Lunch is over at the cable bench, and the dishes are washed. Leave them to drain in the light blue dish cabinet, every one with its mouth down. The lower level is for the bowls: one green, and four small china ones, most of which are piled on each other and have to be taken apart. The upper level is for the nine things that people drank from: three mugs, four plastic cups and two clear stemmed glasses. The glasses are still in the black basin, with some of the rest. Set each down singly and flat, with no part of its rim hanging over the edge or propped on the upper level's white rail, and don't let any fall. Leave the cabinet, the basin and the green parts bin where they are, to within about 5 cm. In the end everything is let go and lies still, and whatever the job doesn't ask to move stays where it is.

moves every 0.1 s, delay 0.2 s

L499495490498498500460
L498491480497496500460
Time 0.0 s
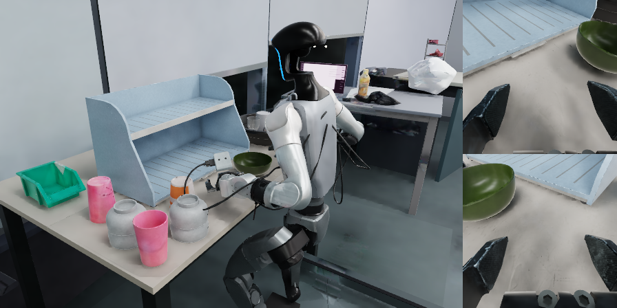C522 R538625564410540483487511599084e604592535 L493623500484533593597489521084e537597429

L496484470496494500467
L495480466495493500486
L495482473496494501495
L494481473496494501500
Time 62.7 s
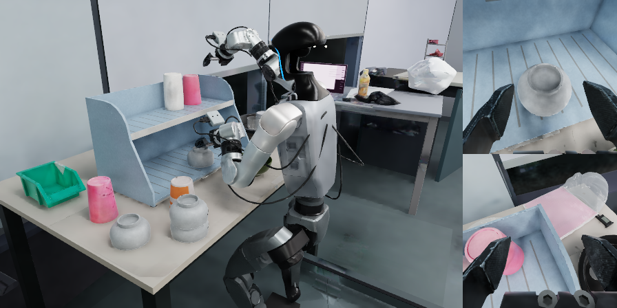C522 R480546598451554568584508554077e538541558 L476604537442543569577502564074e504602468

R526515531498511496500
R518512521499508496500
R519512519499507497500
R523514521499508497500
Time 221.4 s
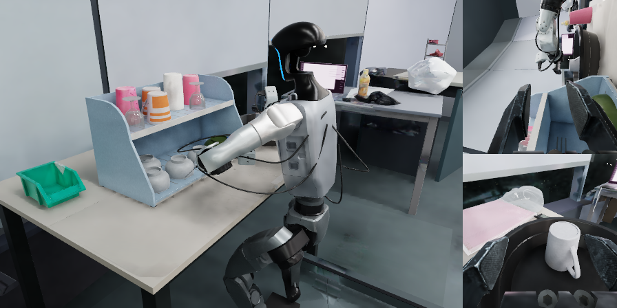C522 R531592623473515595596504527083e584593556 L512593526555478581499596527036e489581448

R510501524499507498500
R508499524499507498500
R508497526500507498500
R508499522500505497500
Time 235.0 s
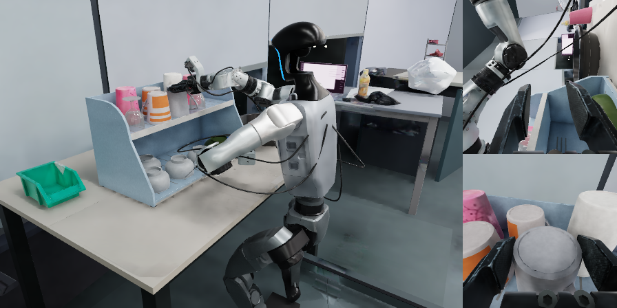C522 R448558544406518530530500595070e528562553 L512593526555478581500596527036e489581448

R500489505499502504500
R500490504500501503500
R501492502
R500494501
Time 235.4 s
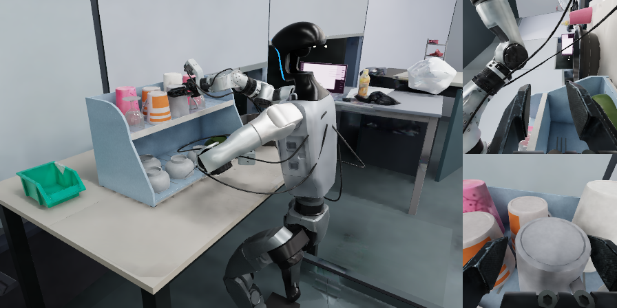C522 R448559544406519529530500595083e528563553 L512593526555478581500596527036e489581448

R509492498
R518488495
R528485489
R533486486
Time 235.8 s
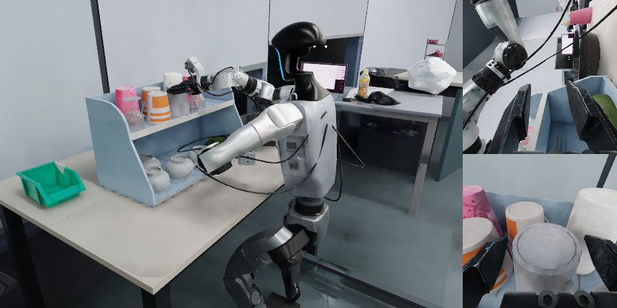C522 R451555544406516531531500595083e529562554 L512593526555478581500596527036e489581448

R524492490
R522498504499501500500
R524501520499504501500
R522501521499503501500
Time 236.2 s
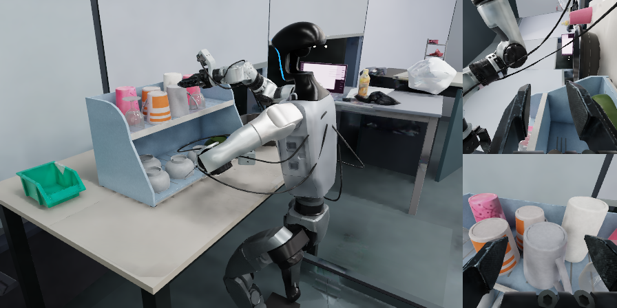C522 R460551542406516531531500595083e532562557 L512593526555478581500596527036e489581448

R520501521499503501500
R521503526499504501500e517512511
R523504531500505501500e521514512
R516501521
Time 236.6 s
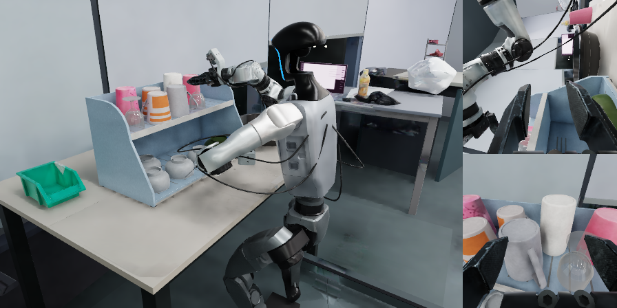C522 R467551550408515536537502593083e537564561 L512593526555478581500596527036e489581448

R516501522500503501500
R518505525499503501500
R523507532499505501500
R516503520
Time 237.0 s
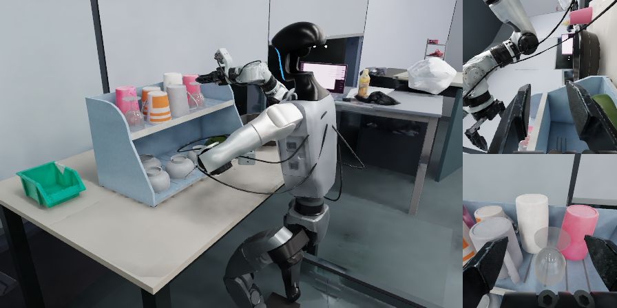C522 R473551561410513542542503591083e544567565 L512593526555478581500596527036e489581448

R517504520499503501500
R520507524498504500500e519511503
R525509530497506500500e523512503
R518505520498504500500
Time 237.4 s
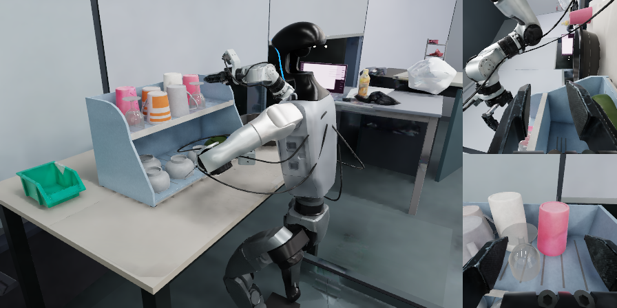C522 R480553570412512547547504588083e552570568 L512593526555478581500596527036e489581448

R520506520499504500500
R523509522498505499500
R528512528498507498500
R519507518498504499500
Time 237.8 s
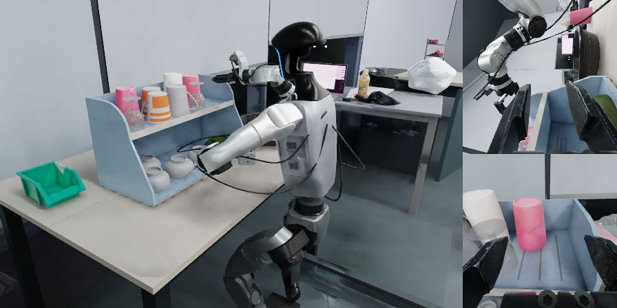C522 R489556581417513554555506583083e560573569 L512593526555478581500596527036e489581448

R520508517497504499500
R524512520497505499500
R530515525496507498500e523510495
R521508517498505499500e513509496
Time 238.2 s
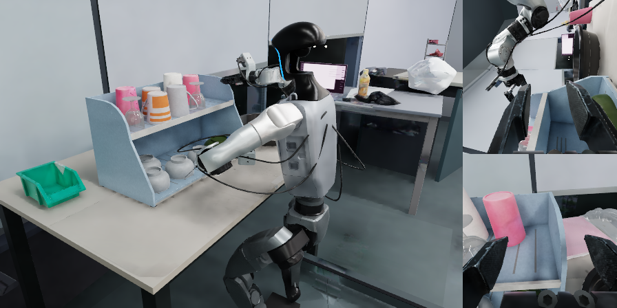C522 R496558588421515559560507580083e567574569 L512593526555478581500596527036e489581448

R522508517498505499500
R526514520497506497500
R532517524496508496500
R524510518498506498500
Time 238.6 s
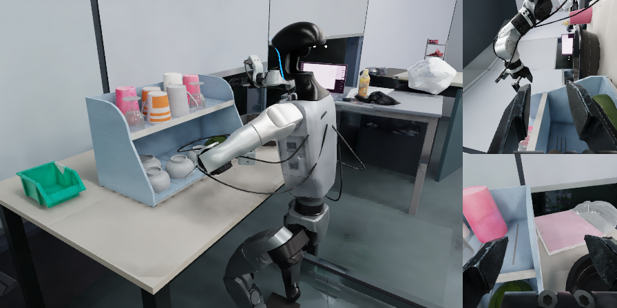C522 R504562594425518563565510575083e574577568 L512593526555478581500596527036e489581448

R525511517497507498500
R529513519497508497500
R534517522495508496500
R525512516496506497500
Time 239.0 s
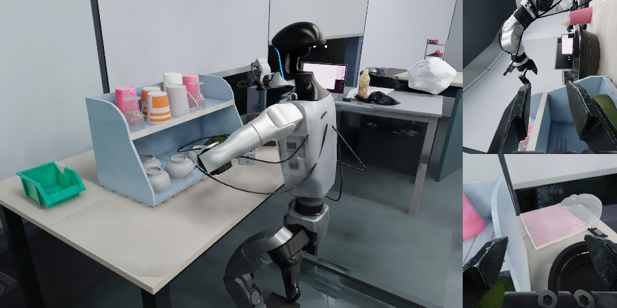C522 R514566602432523570573511568083e580579566 L512593526555478581500596527036e489581448

R526512516496506497500
R530515517496507496500
R536519520495509495500
R527513514496507496500
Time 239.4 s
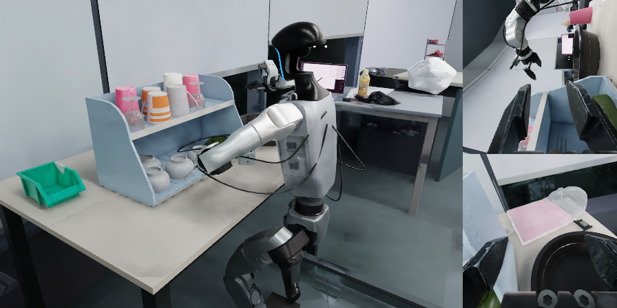C522 R524569608438527574578512561083e585580564 L512593526555478581500596527036e489581448

R527513513496507496500
R531516514495507496500e508503494
R538518517494509495500
R529515512495507495500
